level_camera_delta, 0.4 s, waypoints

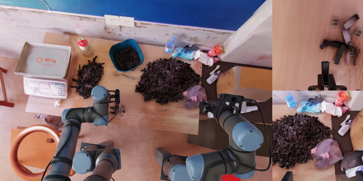R 350 829 118, 7 87 48, 99 0 -13, 87. L -184 1172 176, 0 100 0, 6 0 -100, 10. Camera 1254, 0 98 21, 100 0 0

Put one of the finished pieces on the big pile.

L616477543500450500491
